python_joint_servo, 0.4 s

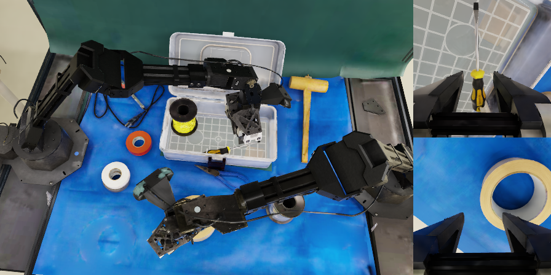R joints 22 45 -41 -6 83 67, -190 69 95, 8 10 -99, 72 -70 -1, 45. L joints 14 42 -29 -14 79 -6, 81 -59 68, -24 -3 -97, -89 -38 23, 30. Camera -320 13 849, 44 2 -90, 9 -100 2
right.servo_j([0.386, 0.792, -0.722, -0.108, 1.440, 1.161])
right.gripper.move(0.045)
left.servo_j([0.246, 0.732, -0.504, -0.248, 1.378, -0.106])
left.gripper.move(0.030)

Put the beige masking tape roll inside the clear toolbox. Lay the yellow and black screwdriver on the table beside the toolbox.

right.servo_j([0.365, 0.843, -0.654, -0.109, 1.328, 1.159])
right.gripper.move(0.046)
left.servo_j([0.229, 0.778, -0.431, -0.252, 1.286, -0.099])
left.gripper.move(0.029)
